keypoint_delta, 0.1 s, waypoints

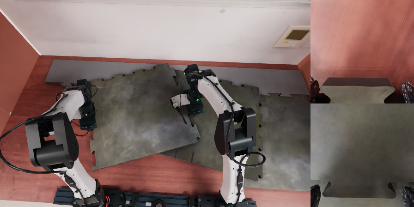R 161 773 365, -4 100 -4, -26 3 97, 83. L -327 791 302, -21 97 -8, -25 2 97, 83. Camera 832, -1 89 45, 100 1 0

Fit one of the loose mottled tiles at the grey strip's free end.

R499505497500499503503501494 L501506495504500495500499503
